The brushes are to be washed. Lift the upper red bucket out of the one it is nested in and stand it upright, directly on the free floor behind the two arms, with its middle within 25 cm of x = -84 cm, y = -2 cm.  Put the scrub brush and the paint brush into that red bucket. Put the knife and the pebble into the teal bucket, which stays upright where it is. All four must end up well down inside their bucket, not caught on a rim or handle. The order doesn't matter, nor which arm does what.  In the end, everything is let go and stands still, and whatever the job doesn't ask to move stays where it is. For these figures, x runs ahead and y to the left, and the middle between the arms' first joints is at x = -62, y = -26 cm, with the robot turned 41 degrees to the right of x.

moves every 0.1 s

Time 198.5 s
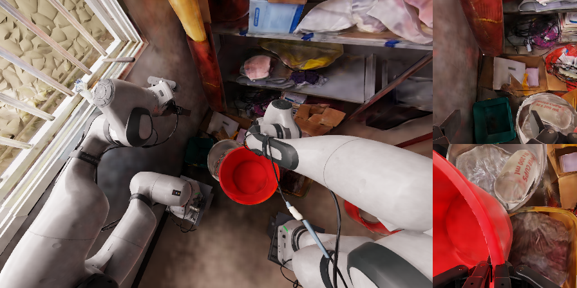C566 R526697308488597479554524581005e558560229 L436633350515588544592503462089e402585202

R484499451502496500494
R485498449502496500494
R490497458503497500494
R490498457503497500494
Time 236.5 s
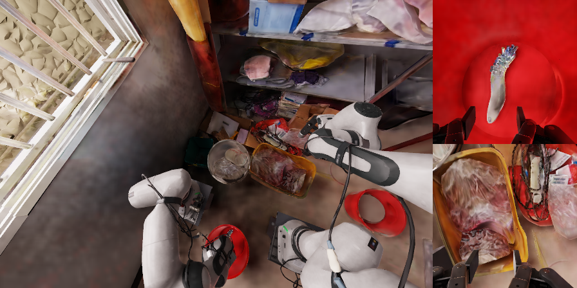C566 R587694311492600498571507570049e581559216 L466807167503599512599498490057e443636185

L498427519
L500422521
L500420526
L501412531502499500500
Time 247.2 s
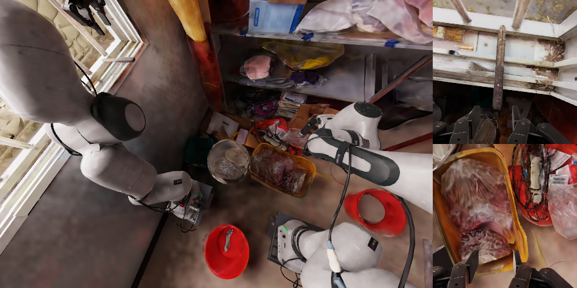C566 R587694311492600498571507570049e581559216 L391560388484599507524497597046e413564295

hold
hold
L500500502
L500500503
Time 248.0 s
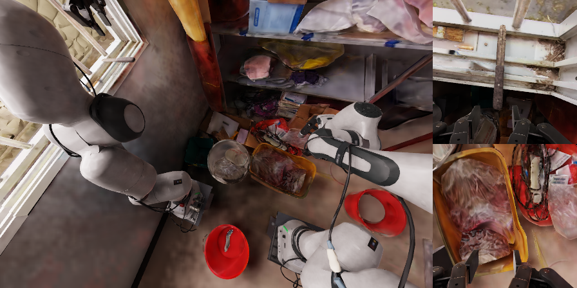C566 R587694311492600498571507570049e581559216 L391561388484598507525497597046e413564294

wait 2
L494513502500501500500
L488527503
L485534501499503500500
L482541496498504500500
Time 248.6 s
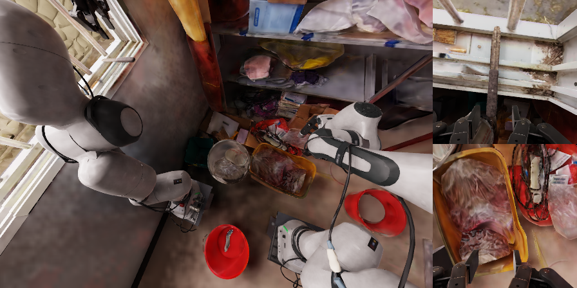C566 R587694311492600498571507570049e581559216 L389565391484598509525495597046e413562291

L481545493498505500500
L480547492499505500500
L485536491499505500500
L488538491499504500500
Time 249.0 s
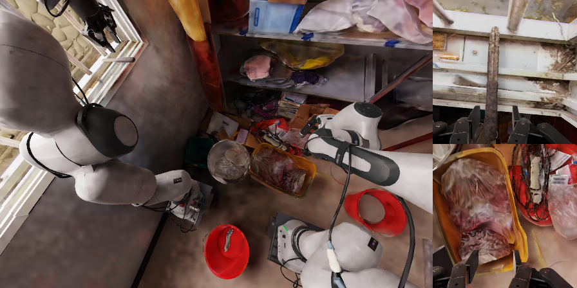C566 R587694311492600498571507570049e581559216 L384579392484598508528496596046e414559281

L490540493499504500500
L492537494500503500500
L494530494
L495521494
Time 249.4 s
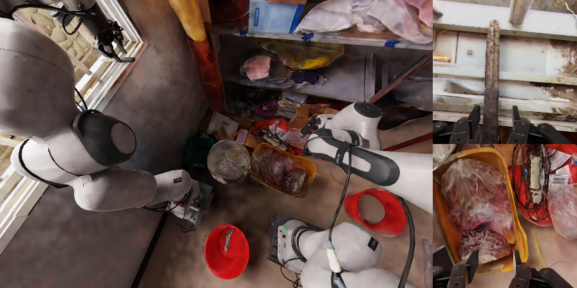C566 R587694311492600498571507570049e581559216 L382589392484598508528497596046e415558276

L496511494500503500460
L497504495500503500460
L497500496500503500460
L497500497500502500466
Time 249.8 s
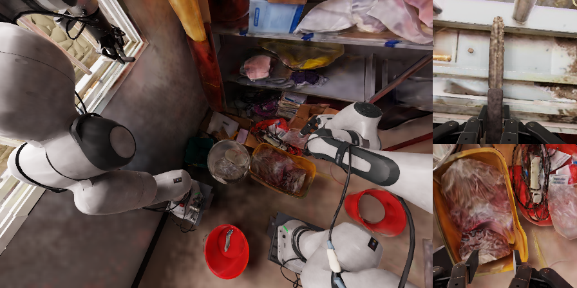C566 R587694311492600498571507570049e581559216 L382591391484598508528497596025e415558274

L497500499500502500475
L497500499500502500478
L497500499500502500479
L497500499500502500479
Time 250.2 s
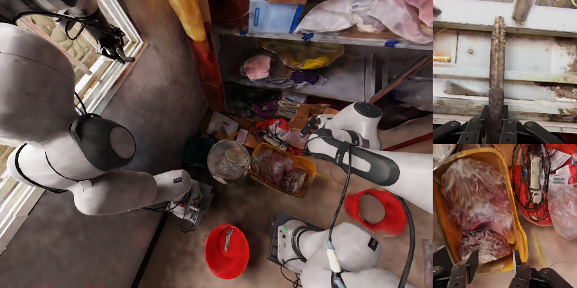C566 R587694311492600498571507570049e581559216 L382591391484598508530497595022e415558274

L498500499
L499501500
L499501500
hold
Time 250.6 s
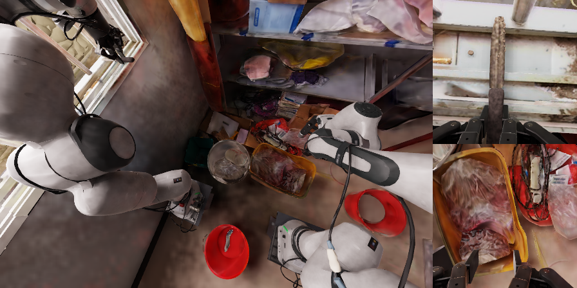C566 R587694311492600498571507570049e581559216 L381591391484598509531497595022e415558273

L501491500
L502482500
L513467496503500499490
L525454491505500498490
L537445486506500497490
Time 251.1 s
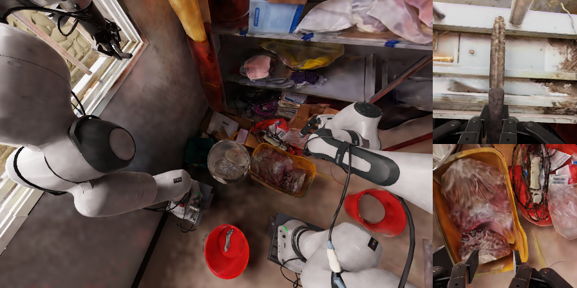C566 R587694311492600498571507570049e581559216 L384584390486598513531492595022e416558272

L545442483507500497490
L536457487505499498490
L524473492502498498490
L512488497
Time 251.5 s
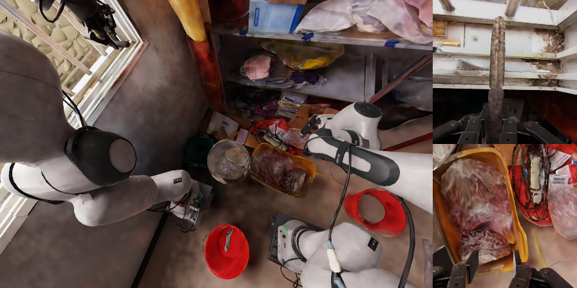C566 R587694311492600498571507570049e581559216 L392573386487597519533486593022e417557268

L507496501498498498490
L506497502498498499490
L506496502498498499490
L505495502
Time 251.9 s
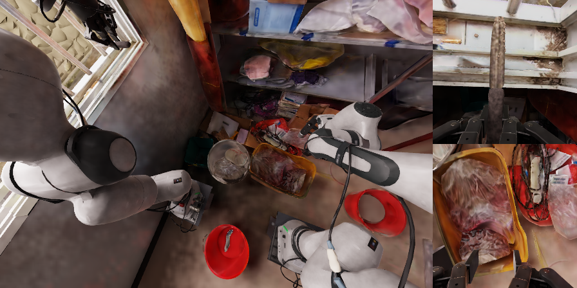C566 R587694311492600498571507570049e581559216 L393573386488598518532487594022e417557268

L504494502
L502495502
L501496501
hold
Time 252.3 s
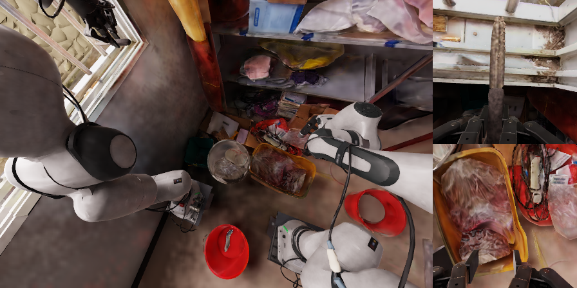C566 R587694311492600498571507570049e581559216 L394572386489598517531487594022e417557270

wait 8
L499501499
L499501499
L499501499
hold
hold
hold
L503502498501501500490e501499494
L511503496502505500490e503499485
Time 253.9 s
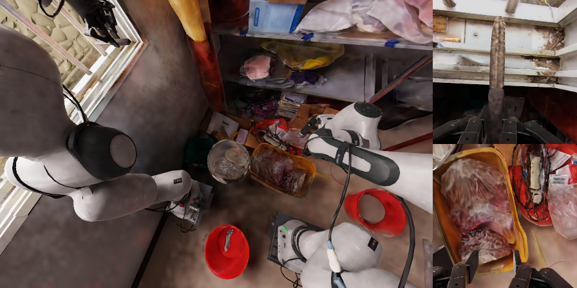C566 R587694311492600498571507570049e581559216 L394572386488598517531487594022e417557270

L523505492504511500490e505498471
L536507488507517500490e505499455
L545511481509523499490e503500439
L551516474511526497490e498504427
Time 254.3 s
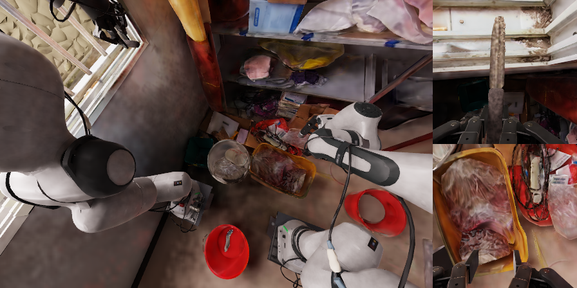C566 R587694311492600498571507570049e581559216 L405573385490597522546485588022e418557261

L552523468512528496490e491508419
L550529464513529494490e484513417
L547533463513528493490e477518420
L541534465512526492490e474520428
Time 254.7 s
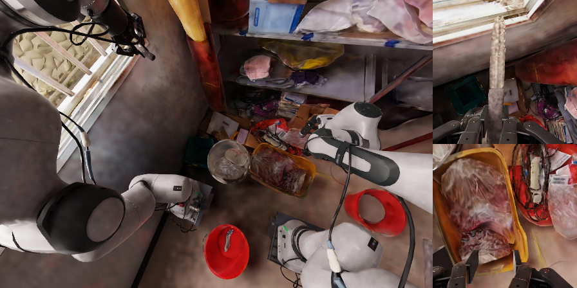C566 R587694311492600498571507570049e581559216 L420579376500594533567476571022e415559243

L534531470510522492490e474520441
L524524478508516493490e479517457
L515515488506510495490e485512473
L509507495505506496490
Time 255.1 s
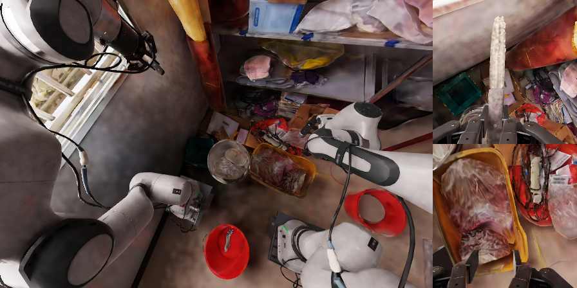C566 R587694311492600498571507570049e581559216 L426586369507592538575470559022e410563231

L506502500503504496490
L504500502503503496490
L503498503503503496490
L503498503503503496490
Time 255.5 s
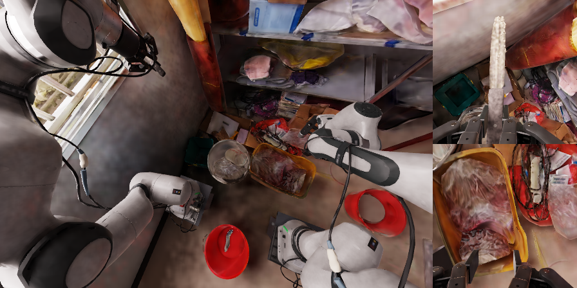C566 R587694311492600498571507570049e581559216 L427587369509592539575468557022e409564230

L503498501502502497490
L502499500
L502499500
hold
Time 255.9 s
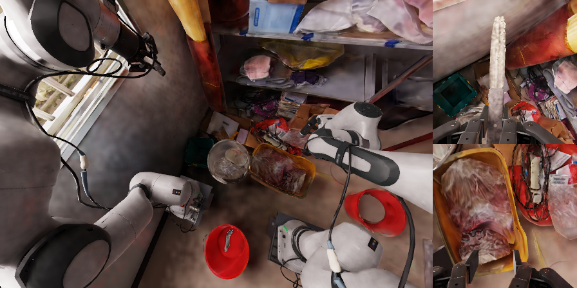C566 R587694311492600498571507570049e581559216 L427587370512591540576466556022e408564229

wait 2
L500504504e501498504
L502516513498501501490e502495511
L505536527496501501490e504491523
L509560543494502502490e507485538
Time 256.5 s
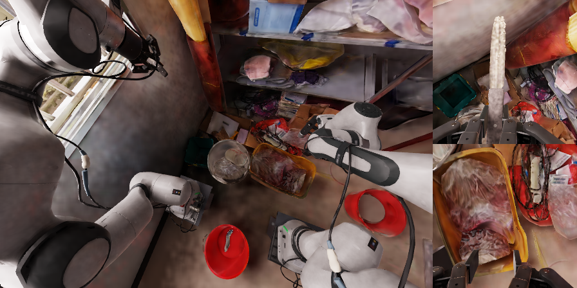C566 R587694311492600498571507570049e581559216 L428591373512591539576466555022e409563232

L512586556492503503490e510481554
L513612562490504504490e513480569
L513634561489505505490e516482581
L508601543491504504490e512488563
